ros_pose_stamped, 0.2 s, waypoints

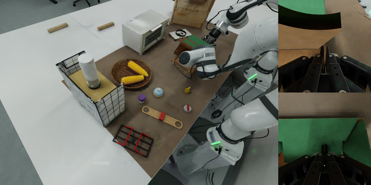R 450 -65 80, 6 67 -74, -100 9 0, 1. L 382 71 66, -12 -83 -54, -99 12 5, 4. Camera 241 956 716, 35 -45 -82, -73 -68 6
right_pose: {position: {x: 0.4505, y: -0.0654, z: 0.0805}, orientation: {x: -0.629, y: 0.689, z: 0.245, w: 0.264}}
right_gripper: {position: 0.0005}
left_pose: {position: {x: 0.3822, y: 0.0707, z: 0.0663}, orientation: {x: 0.591, y: -0.649, z: 0.303, w: 0.371}}
left_gripper: {position: 0.0041}

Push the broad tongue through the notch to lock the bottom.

right_pose: {position: {x: 0.4456, y: -0.0849, z: 0.0886}, orientation: {x: -0.632, y: 0.687, z: 0.245, w: 0.262}}
right_gripper: {position: 0.0000}
left_pose: {position: {x: 0.3793, y: 0.0707, z: 0.0614}, orientation: {x: 0.588, y: -0.652, z: 0.298, w: 0.373}}
left_gripper: {position: 0.0003}
